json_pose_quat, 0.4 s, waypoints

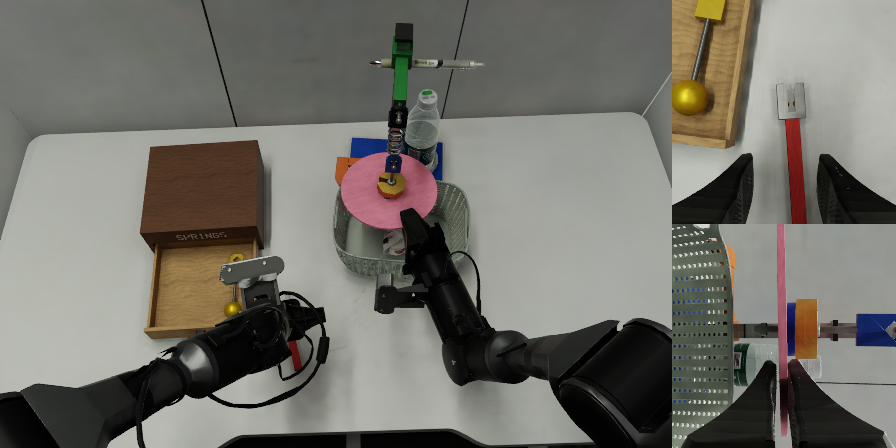R 413 -87 155, 96 27 -10, 10 0 100, 3. L 293 110 85, 41 2 -91, 15 -99 5, 31. Camera 11 6 880, 48 2 -88, -2 -100 -3
{"right": {"position": [0.413, -0.087, 0.155], "rotation": [0.398, 0.452, 0.586, 0.542], "gripper": 0.003}, "left": {"position": [0.293, 0.110, 0.085], "rotation": [0.006, 0.974, 0.081, 0.212], "gripper": 0.031}}

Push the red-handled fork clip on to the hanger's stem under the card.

{"right": {"position": [0.410, -0.089, 0.165], "rotation": [0.404, 0.447, 0.583, 0.546], "gripper": 0.000}, "left": {"position": [0.264, 0.095, 0.075], "rotation": [-0.013, 0.974, 0.100, 0.203], "gripper": 0.032}}
